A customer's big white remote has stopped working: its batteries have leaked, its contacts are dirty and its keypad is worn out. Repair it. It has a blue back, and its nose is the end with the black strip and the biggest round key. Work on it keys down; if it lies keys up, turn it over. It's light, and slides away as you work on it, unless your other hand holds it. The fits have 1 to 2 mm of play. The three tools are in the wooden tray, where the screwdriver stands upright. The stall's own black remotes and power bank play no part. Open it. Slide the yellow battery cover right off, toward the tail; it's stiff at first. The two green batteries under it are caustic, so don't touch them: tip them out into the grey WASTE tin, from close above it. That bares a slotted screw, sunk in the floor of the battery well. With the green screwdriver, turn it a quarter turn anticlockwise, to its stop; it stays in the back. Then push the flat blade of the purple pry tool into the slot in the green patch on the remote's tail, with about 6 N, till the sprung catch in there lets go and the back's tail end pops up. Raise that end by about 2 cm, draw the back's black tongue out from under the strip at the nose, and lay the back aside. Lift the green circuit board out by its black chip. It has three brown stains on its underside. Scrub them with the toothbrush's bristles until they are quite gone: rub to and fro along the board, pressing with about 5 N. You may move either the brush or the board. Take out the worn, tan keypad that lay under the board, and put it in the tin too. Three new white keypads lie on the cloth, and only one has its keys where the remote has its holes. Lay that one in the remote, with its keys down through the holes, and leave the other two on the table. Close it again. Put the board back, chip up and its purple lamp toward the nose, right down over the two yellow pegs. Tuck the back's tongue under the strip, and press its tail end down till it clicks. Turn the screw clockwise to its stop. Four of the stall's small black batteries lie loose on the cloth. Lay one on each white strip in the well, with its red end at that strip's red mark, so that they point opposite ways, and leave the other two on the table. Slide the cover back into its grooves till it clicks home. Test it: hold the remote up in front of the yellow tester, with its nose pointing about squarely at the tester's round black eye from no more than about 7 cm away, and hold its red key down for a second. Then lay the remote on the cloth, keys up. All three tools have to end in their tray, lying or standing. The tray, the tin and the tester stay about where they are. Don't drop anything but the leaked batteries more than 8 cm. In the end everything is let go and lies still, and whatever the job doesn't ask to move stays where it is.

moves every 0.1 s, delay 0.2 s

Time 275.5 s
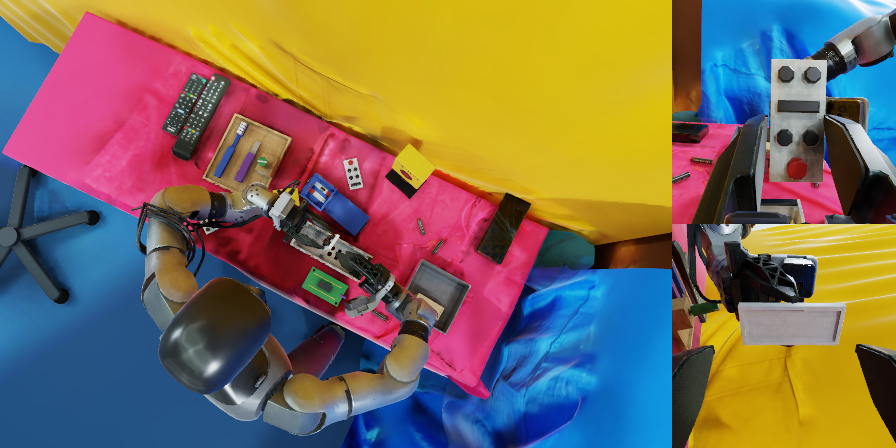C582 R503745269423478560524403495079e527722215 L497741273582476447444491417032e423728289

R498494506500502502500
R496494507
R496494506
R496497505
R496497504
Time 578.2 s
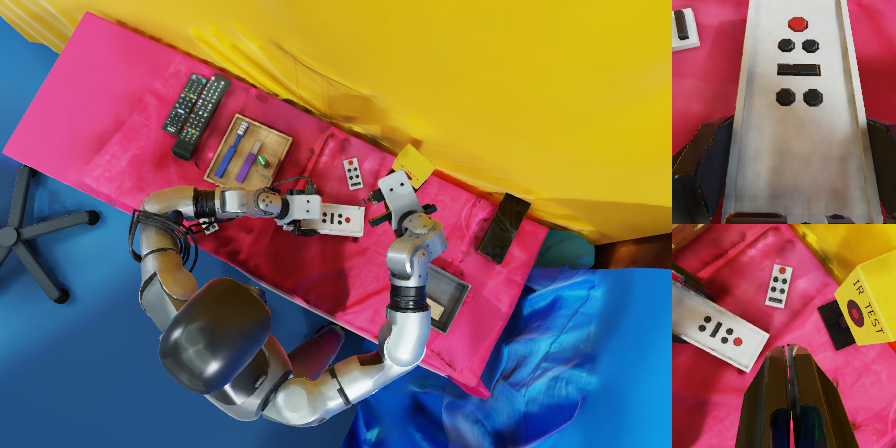C582 R524733293473581552591503542000e526698229 L491776290566575494494497400066e418729287

L499508499
L498509499
L497510499
L496510499
L495510499499500503490
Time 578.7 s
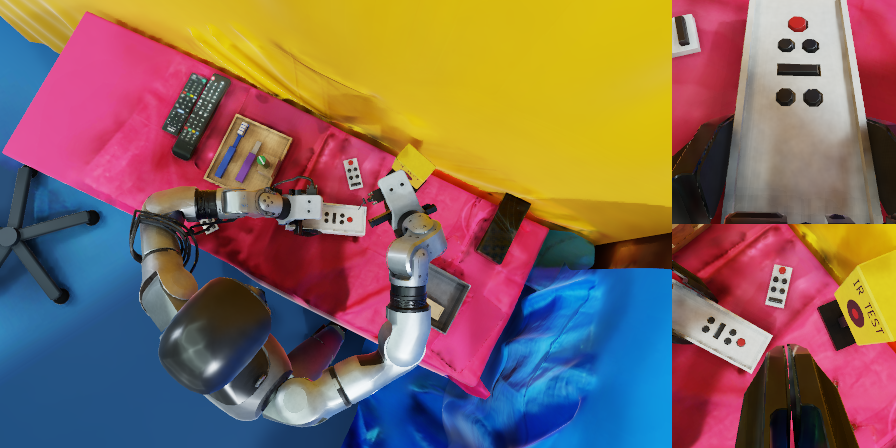C582 R524733293473581552591503542000e526698229 L493777291568573494494497400066e418729287

L494509498499500503490
L494509498499500503490
L494509498499500504490
L494509498499500504490
L494509498499500504490
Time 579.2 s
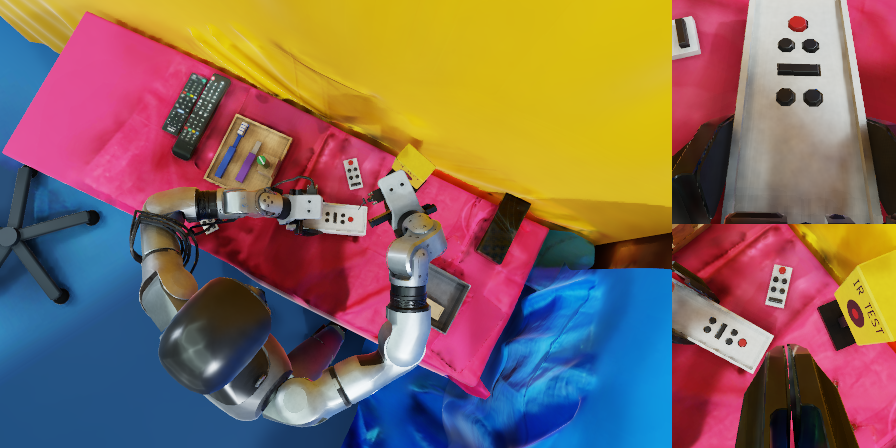C582 R524733293473581552591503542000e526698229 L493777291569572494494497400066e418730287

L494509498499500504490
L494509498499500504490
L494509498499500504490
L500500500500500500490
L500500500
L499500500
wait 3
L498501501500500501517
L498501500500500501517
L499501501500500501515
L501498502
L501498502
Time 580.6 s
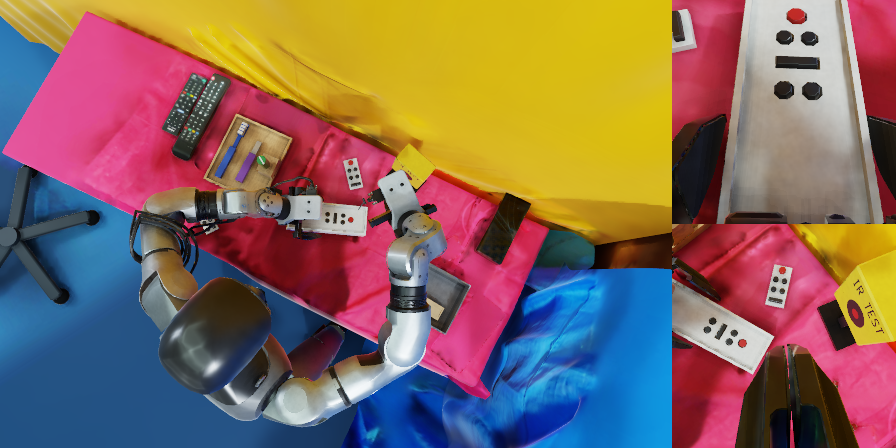C582 R524733293473581552591503542000e526698229 L492778290568573493494497400081e418730287

L502497502
L502497502
L499481502
L497465502
L494444501
L492435500
L494453499
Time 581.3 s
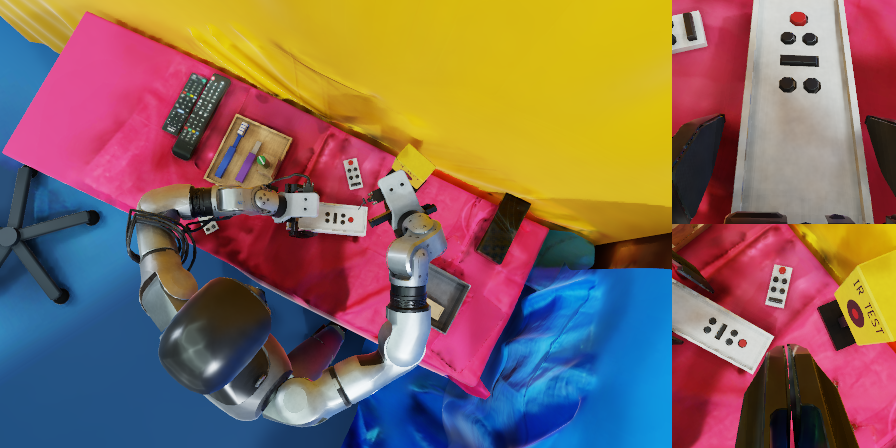C582 R524733293473581552591503542000e526698229 L490772291566574494494497400081e416726288

L500476497
L503492498
L503494501
L503494502
L503495502
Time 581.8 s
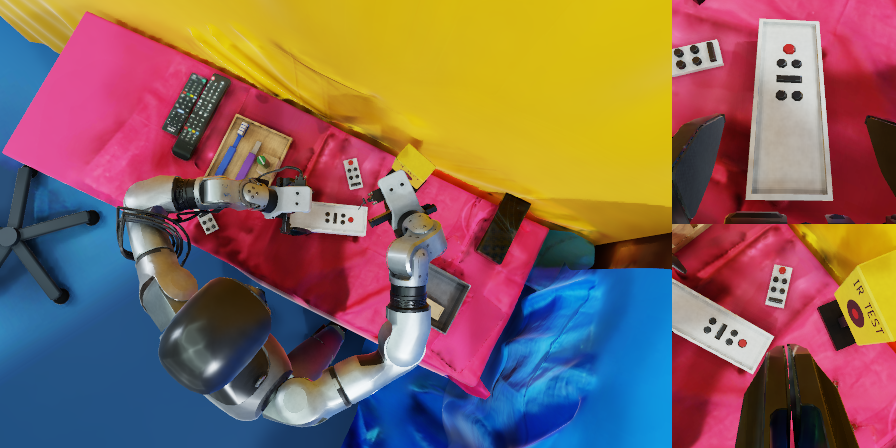C582 R524733293473581552591503542000e526698229 L487759291567574492493496400081e414719290

L503495502
L503495502
L503495502
L503495502
L503495502
L503495502
L502496502
L501498501
hold
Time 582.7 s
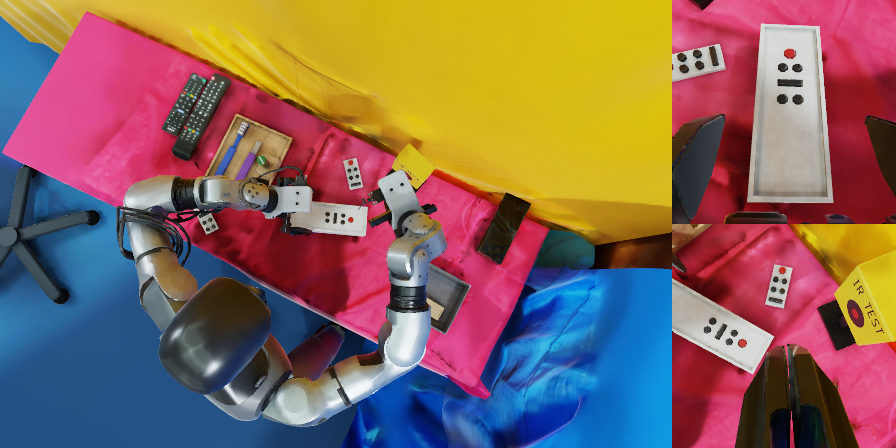C582 R524733293473581552591503542000e526698229 L488758291567574493493497400081e414719290

hold
R504488481500500500540
R508475462500500500540
R504479467499499501540
R495494484498498502540
R494502498499498502539
R498501499499500501524
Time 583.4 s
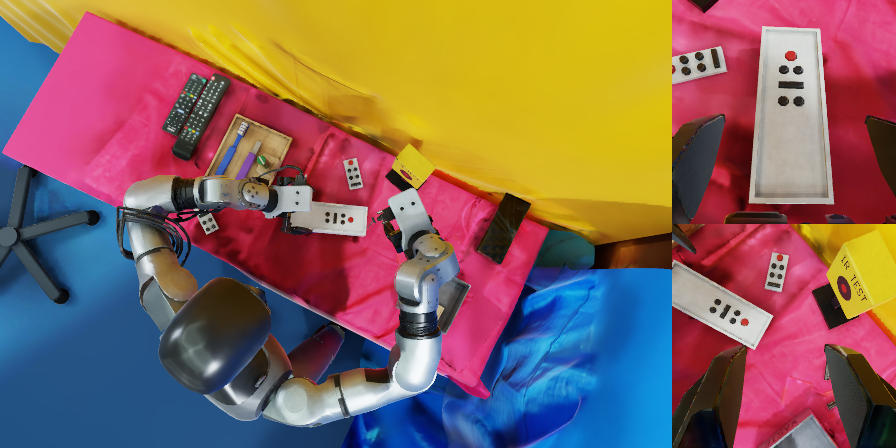C582 R527726284474581553591502541050e529695221 L488758291568573493494497400081e414719290

R500501499500500500508
hold
hold
R500502499
R501502499
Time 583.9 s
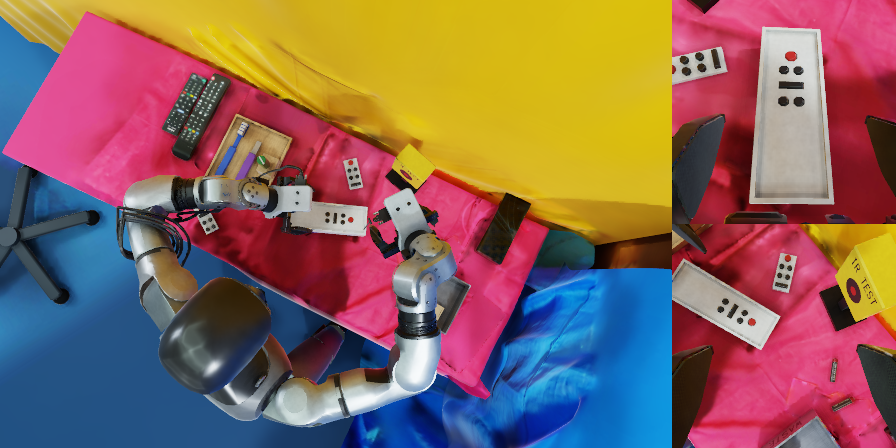C582 R526726284473581552590503543080e529695221 L488758291568573493494497400081e414719290

R501502500
R501502499
R501502499
R501502499
R501502500
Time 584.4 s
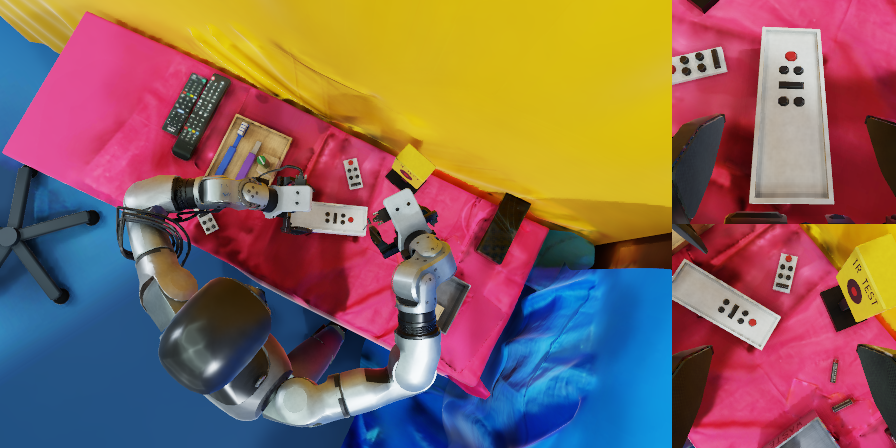C582 R526726284473581552590503543080e529695221 L488758291568573493494497400081e414719290

R501502499
R501502499
R501502500
R501502499
R501502499
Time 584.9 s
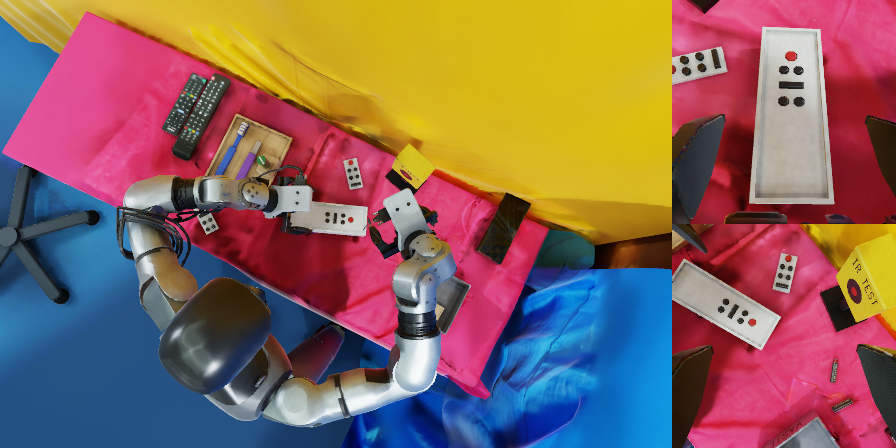C582 R526726284473581552590503543080e529695221 L488758291568573493494497400081e414719290

hold
hold
hold
hold
hold
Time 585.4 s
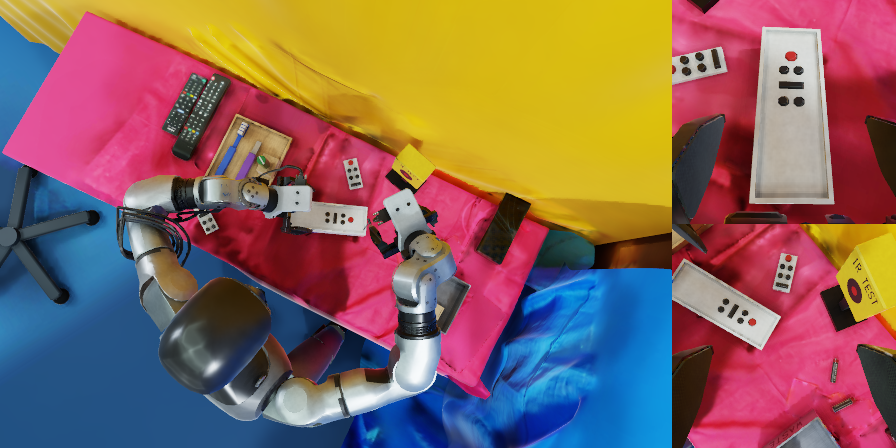C582 R526726284473581552590503543080e529695221 L488758291568573493494497400081e414719290

hold
hold
hold
hold
hold
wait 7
done
